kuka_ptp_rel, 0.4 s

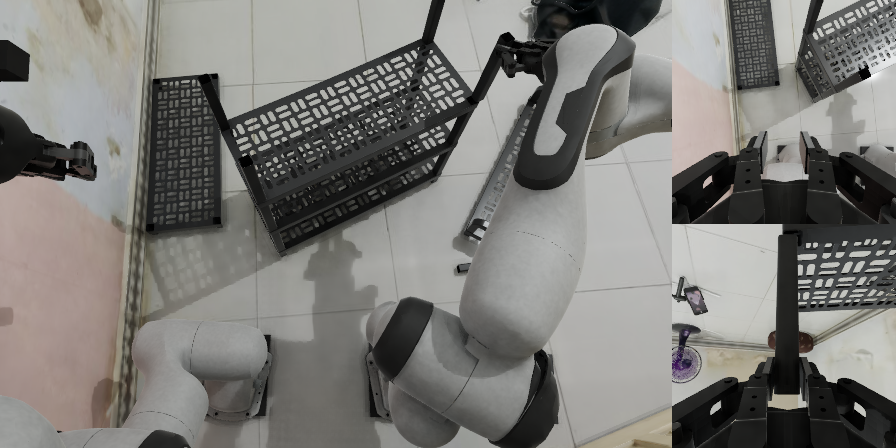R joints -34 -23 2 -122 59 121 56, 534 -365 570, 75 39 -52, -45 89 2, 21. L joints -3 -45 7 -86 5 57 -40, 180 279 747, 28 0 -96, 1 -100 0, 30. Camera -50 -39 1190, 35 0 -94, 1 -100 1

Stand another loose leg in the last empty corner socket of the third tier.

R: PTP_REL {A1 0.15, A2 -0.08, A3 0.08, A4 -0.97, A5 0.41, A6 0.78, A7 -1.04}
R: GRIP(0.3)
L: GRIP(29.7)
